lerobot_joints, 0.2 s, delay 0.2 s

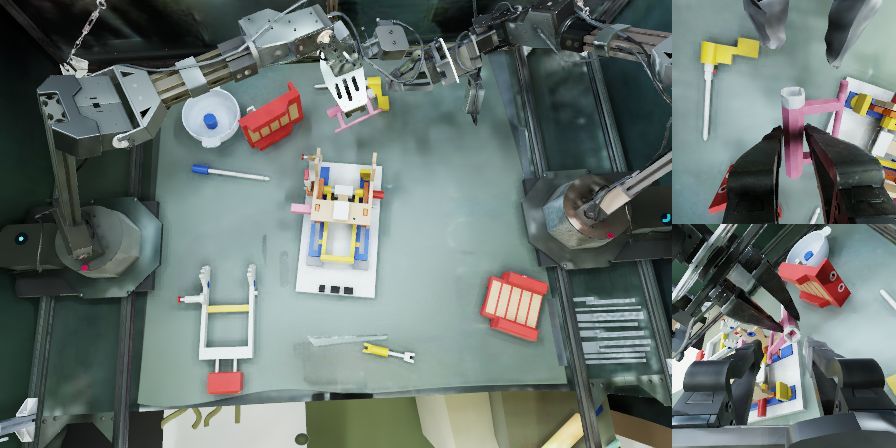R joints -59 4 32 79 60 106, 238 -103 178, -19 89 -42, 75 -14 -64, 33. L joints 26 29 -25 -4 68 13, 226 -33 145, 6 -29 -96, -97 -22 1, 17. Camera -204 20 861, 26 -1 -97, -6 -100 -1
{"right_j1.pos": -59.3, "right_j2.pos": 4.3, "right_j3.pos": 31.7, "right_j4.pos": 79.3, "right_j5.pos": 59.8, "right_j6.pos": 106.0, "right_grip.pos": 53, "left_j1.pos": 25.8, "left_j2.pos": 29.4, "left_j3.pos": -24.8, "left_j4.pos": -4.0, "left_j5.pos": 68.5, "left_j6.pos": 12.9, "left_grip.pos": 26}

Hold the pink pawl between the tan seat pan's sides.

{"right_j1.pos": -59.3, "right_j2.pos": 4.3, "right_j3.pos": 31.7, "right_j4.pos": 79.3, "right_j5.pos": 59.8, "right_j6.pos": 106.0, "right_grip.pos": 54, "left_j1.pos": 25.7, "left_j2.pos": 28.4, "left_j3.pos": -25.3, "left_j4.pos": -4.3, "left_j5.pos": 68.0, "left_j6.pos": 13.6, "left_grip.pos": 0}
